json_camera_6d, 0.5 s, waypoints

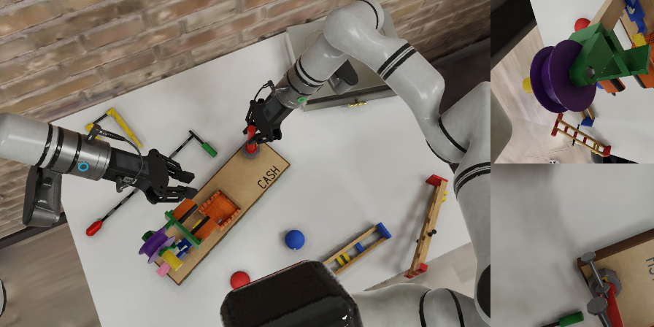R 13 -56 917, -45 44 78, 43 87 -25, 16. L -92 33 727, 77 26 58, -22 -75 62, 24. Camera 990, 0 -27 -96
{"right": {"position": [0.013, -0.056, 0.917], "rotation": [0.787, -0.221, 0.576, 0.427, 0.869, -0.250], "gripper": 0.016}, "left": {"position": [-0.092, 0.033, 0.727], "rotation": [-0.600, 0.606, 0.522, -0.216, -0.751, 0.623], "gripper": 0.024}}

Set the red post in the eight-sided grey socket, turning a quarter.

{"right": {"position": [0.013, -0.055, 0.920], "rotation": [0.832, -0.107, 0.544, 0.292, 0.919, -0.264], "gripper": 0.000}, "left": {"position": [-0.092, 0.033, 0.727], "rotation": [-0.601, 0.607, 0.520, -0.218, -0.750, 0.624], "gripper": 0.024}}
